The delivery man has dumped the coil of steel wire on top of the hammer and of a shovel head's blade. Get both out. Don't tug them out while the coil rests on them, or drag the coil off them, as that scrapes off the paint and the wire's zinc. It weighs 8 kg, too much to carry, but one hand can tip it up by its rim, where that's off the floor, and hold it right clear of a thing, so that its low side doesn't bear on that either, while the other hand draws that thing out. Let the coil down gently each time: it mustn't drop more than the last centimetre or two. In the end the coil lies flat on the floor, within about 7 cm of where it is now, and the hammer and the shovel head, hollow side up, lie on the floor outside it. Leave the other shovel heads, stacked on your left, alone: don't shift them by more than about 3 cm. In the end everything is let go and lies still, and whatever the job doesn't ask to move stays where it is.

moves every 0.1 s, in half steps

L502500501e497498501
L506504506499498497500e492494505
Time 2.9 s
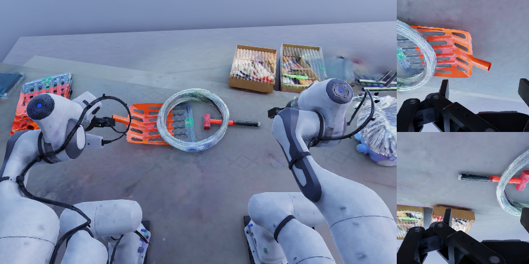C556 R580679390496589546400497497088e572634241 L400680382499589546400501496088e418635233

L513508513500496493500e482488510
L522514521499494487500e469480518
L534520531497492482500e451472528
L545526541495488478500e438462538
L554534549493486474500e427456551
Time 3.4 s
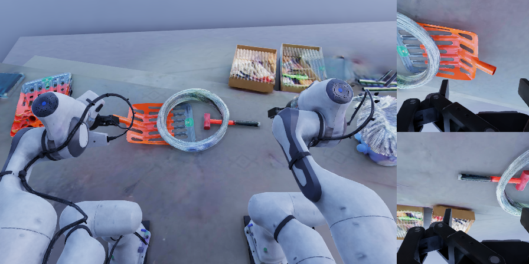C556 R580679390496589546400497497088e572634241 L404684384504589545401509490088e413632236

L561538553492484471500e421450564
L565544558489480472500e421446575
L569548559488478471500e422444588
L574554559484474473500e425442602
L577560558481472474500e432442613
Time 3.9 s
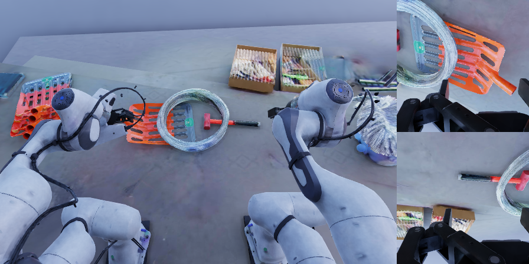C556 R580679390496589546400497497088e572634241 L418694392516591539407527475088e401624249

L582566557479470477500e441442626
L586572555476468478500e452444635
L590578553476464482500e466446642
L590584548475462484500e482450647
L591590544476460489500e500454649
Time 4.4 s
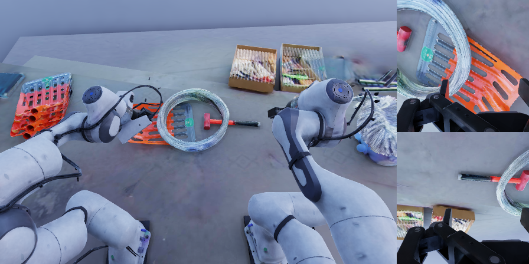C556 R580679390496589546400497497088e572634241 L436709399523593529420535450088e393615271

L590592538477460492500e518460647
L587594532479458496500e533466642
L583594527481458500500e549472635
L578594523483458504500e561478627
L574590521487458506500e575484617
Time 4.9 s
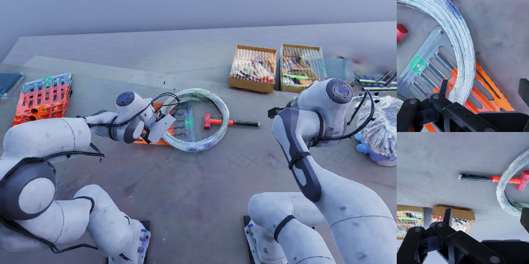C556 R580679390496589546400497497088e572634241 L453728400520596520439528426088e398610294

L568586520491458506500e585490604
L564580519495460508500e594494591
L558574518499462509500e600498578
L553566517502464511500e602502563
L549558517505466510500e603506551
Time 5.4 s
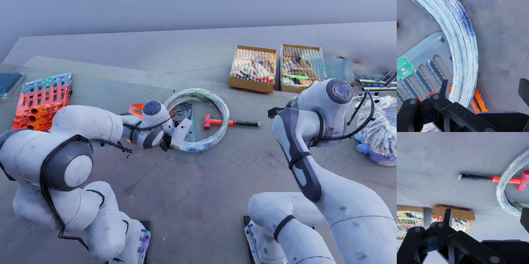C556 R580679390496589546400497497088e572634241 L466743400512597519460523411088e414609309

L544550516508468510500e601510538
L540544519509472508500e596512528
L536536518512474508500e590514519
L530530519513478506500e582514512
L529522518514480504500e573514504
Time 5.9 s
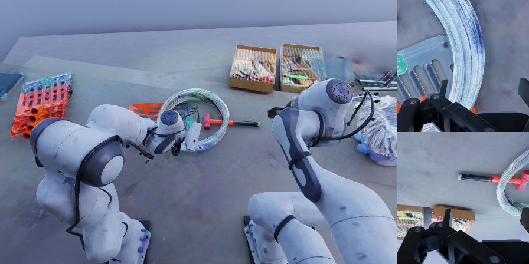C556 R580679390496589546400497497088e572634241 L473751400504597525475525406088e429610314

L529514518512484503500e566512497
L525508516512488503500e555512495
L517504518511490502500e543510496
L508500517509494501500e528506497
L503498514506496502500e515504498
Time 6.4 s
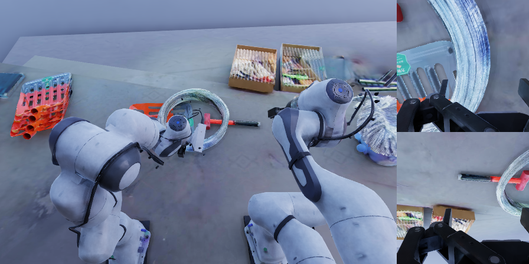C556 R580679390496589546400497497088e572634241 L477754401501596529482529406088e438612313

L501494513
L501494513
L501492510
L501494510
L500496507
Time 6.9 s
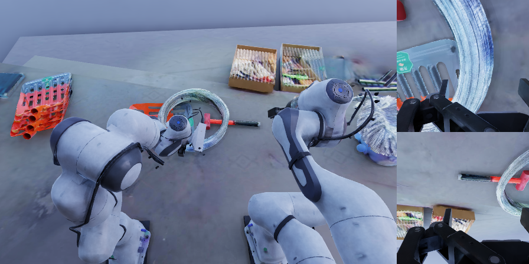C556 R580679390496589546400497497088e572634241 L477753402500595530483530406088e439612313

L502498504
hold
hold
hold
hold
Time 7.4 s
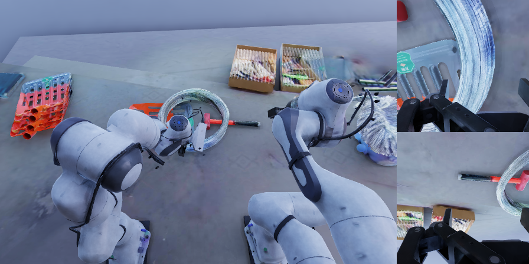C556 R580679390496589546400497497088e572634241 L478753402500595531483531406088e439612313

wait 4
R501502503499498497500e498498503
R501506510500494493500e491488511
R500512522499488483500e482476521
R498520537498480473500e468460539
R499532554498470463500e456446557
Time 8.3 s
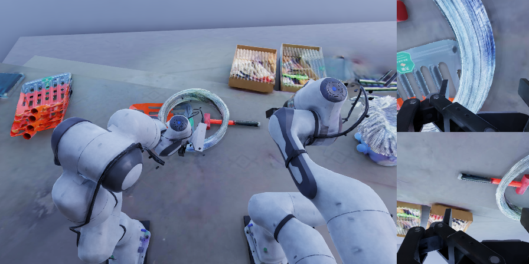C556 R578681392499589546401504490088e571631244 L478753403500595531483531406088e439612313

R500548567496462455500e443432578
R497564576492454450500e436424597
R491580582488446448500e434420615
R478596586486438448500e437422628
R466610587483430449500e445426643
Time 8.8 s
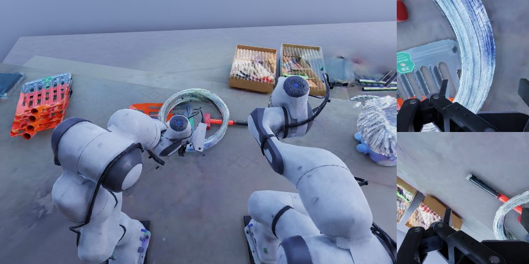C556 R575694405514589543416533458088e562620260 L478753403500595531483531406088e439612313

R450624582480422454500e453434652
R435634575478416460500e464442660
R422642566479412465500e476452665
R409644558479410473500e487464665
R393642545481408481500e500474664
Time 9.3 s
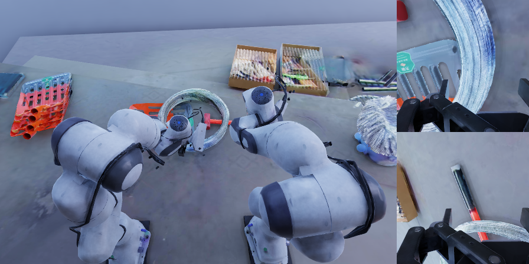C556 R561720415515591539462542418088e556610286 L478753403500595531483531406088e439612313

R380634535484410488500e510484658
R373622524489412495500e523492650
R370606514492418502500e531500638
R373590506496424507500e535506624
R377570502499434509500e536510611
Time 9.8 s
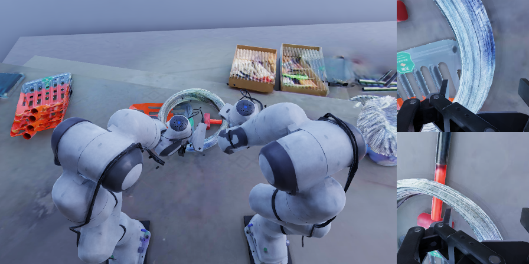C556 R537743416497593536513536408088e559609311 L478753403500595531483531406088e439612313

R388552500502442511500e535512594
R403534500504452512500e533512575
R425522499505462510500e527512558
R447510502505476508500e519508538
R472500506504488505500e513504520
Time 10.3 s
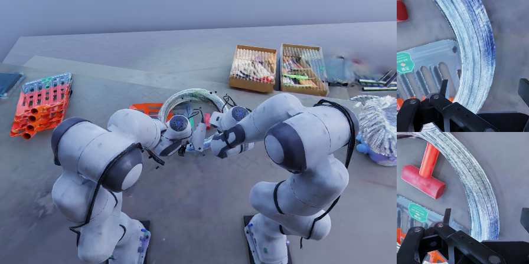C556 R521749414482592534534538414088e563610323 L478753403500595531483531406088e439612313

R492496509503494502500
R498494511
R499494509
R500496507
R500496507
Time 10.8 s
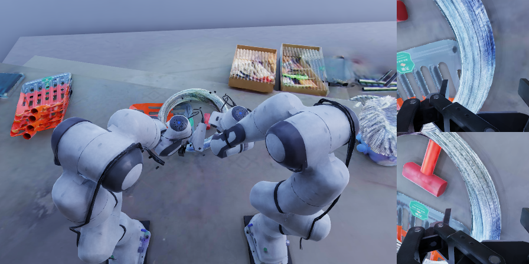C556 R520749414481592534535539415088e564611324 L478753403500595531483531406088e439612313

R500496507
R500498504
hold
hold
hold
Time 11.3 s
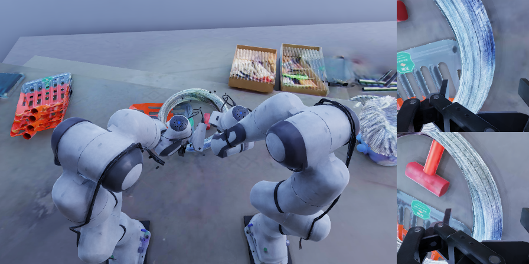C556 R521749415481592535536540416088e564611324 L478753403500595531483531406088e439612313

hold
hold
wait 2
R497506501503496507500 L499522509494500501486
R494512498506490513500 L499546516487500501486
R490520496506488520495 L498564522486502503482
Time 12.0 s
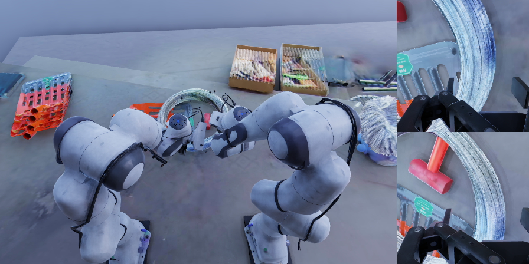C556 R520749416478590537537543418088e567612326 L478755403502596528484528405074e441613315

R491528492505486525495 L496576526488504507495
R489532488504484527492 L497578524493502507495
R484532488504484527500 L502576520497502505500
R481532485504484527494 L505566515
R481530485504484527500 L504558512
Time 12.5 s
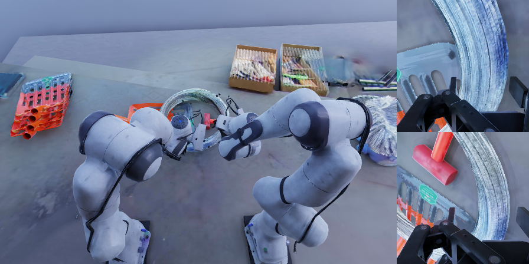C556 R518752416461584539538553424078e583618338 L477766407500597525484525405069e449619322

R485530483504486524500 L502544508
R487528482505488522500 L503532507
R491524485504490517500 L502524504
R492522483501492513500 L502518501
R494516484500494507500 L501516498
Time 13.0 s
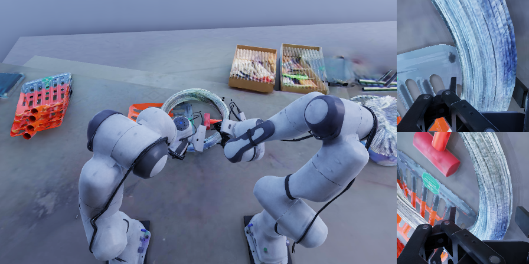C556 R516755416448577539536560429077e597627347 L477770408499597525483525405069e452622326

R496510488 L501514498
R499508490 L502514497
R502508489 L502514497
R502508489 L502514497
R502508489 L501514498
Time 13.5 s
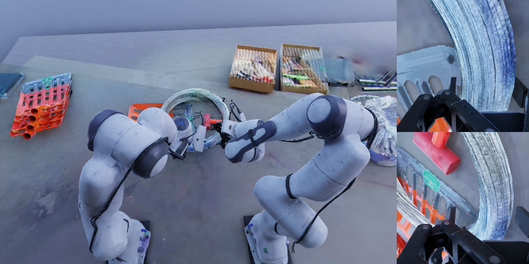C556 R516756416447576538536561429077e600629348 L477770408500597525483524405069e452622326

R502508489 L500510500
R500506488 L499506502
R499506490
R500504493
hold
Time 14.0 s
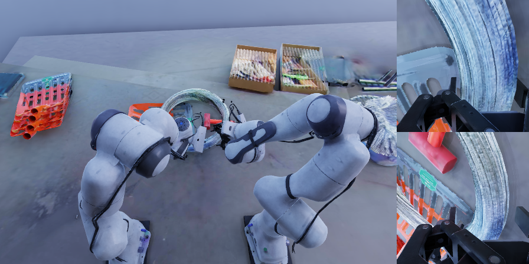C556 R516757414447576537536560429077e600629348 L477772408499597525482524405069e453623327

hold
hold
hold
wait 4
L499498497500500500460
L499498497500500500460
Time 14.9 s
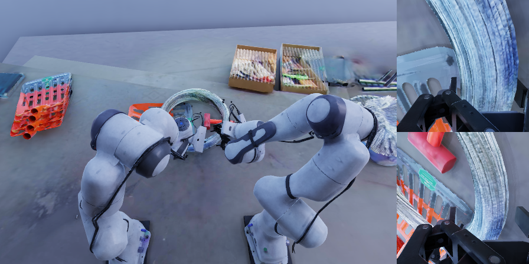C556 R516757414447576537536560429077e600629348 L477772408499597525482524405065e453623327

L501498498500500500460
L500500496499500502460
L500500496499500502460
L500500496499500502460
L500500496
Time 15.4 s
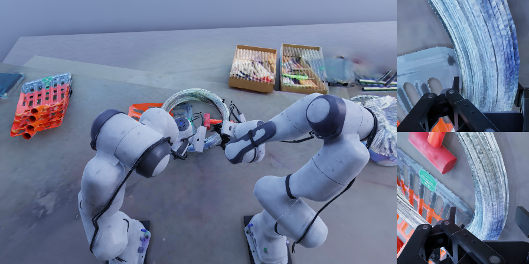C556 R516756414447576538537560429077e599629348 L477772408499597525482524405062e453623327

L500500496
L500500496
L500500496
L500500496
L500500496
L500500496
